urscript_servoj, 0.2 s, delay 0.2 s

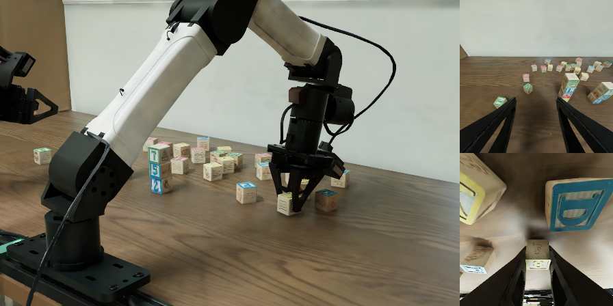R joints -9 137 108 -72 -2 6, 405 -311 21, -21 5 -98, -26 -97 0, 30. L joints -45 38 3 15 -43 -14, 248 169 153, 97 1 -25, 1 -100 0, 60. Camera -368 -766 341, 77 59 -25, 61 -79 1
servoj([-0.1606, 2.3920, 1.8818, -1.2633, -0.0307, 0.1002]) # right
rq_move(179) # right
servoj([-0.7819, 0.6605, 0.0532, 0.2574, -0.7513, -0.2477]) # left
rq_move(104) # left

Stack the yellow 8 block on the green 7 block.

servoj([-0.0161, 1.8058, 1.2569, -0.8271, 0.0735, 0.2351]) # right
rq_move(205) # right
